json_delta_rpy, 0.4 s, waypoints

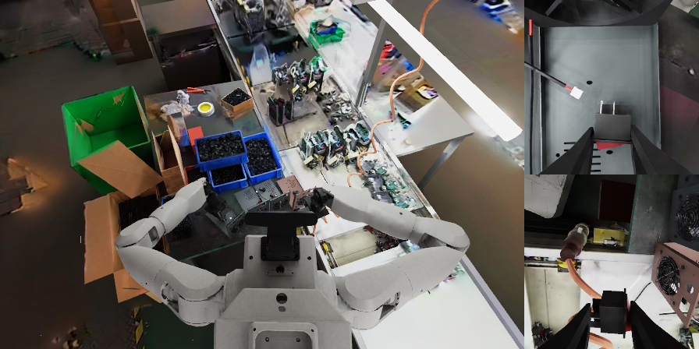R 426 -155 245, 8 11 -99, 89 44 12, 33. L 505 279 34, -30 -30 -90, -72 70 1, 31. Camera -175 23 1475, 55 3 -84, 3 -100 -2

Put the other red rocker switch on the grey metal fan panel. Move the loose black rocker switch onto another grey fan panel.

{"right": {"position": {"x": 61.0, "y": 31.4, "z": 4.9}, "rotation": {"roll": -4.7, "pitch": 0.2, "yaw": 1.6}, "grip": 0.00}, "left": {"position": {"x": -2.1, "y": -0.9, "z": -4.5}, "rotation": {"roll": 0.0, "pitch": -0.1, "yaw": -0.3}, "grip": 0.52}}
